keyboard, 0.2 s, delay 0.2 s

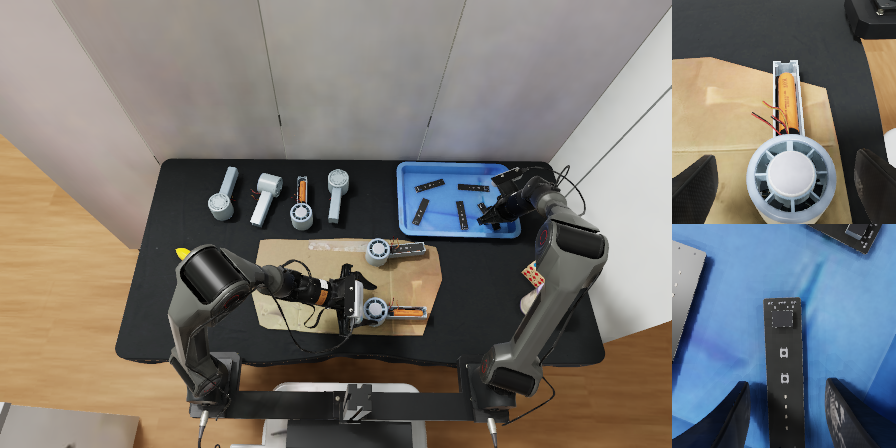R 436 992 536, -11 97 24, 92 1 40, 40. L 83 929 269, 84 54 -3, -4 0 -100, 78. Camera 1013, 0 89 46, 100 0 0

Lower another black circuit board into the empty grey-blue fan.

R> x1 L> x1
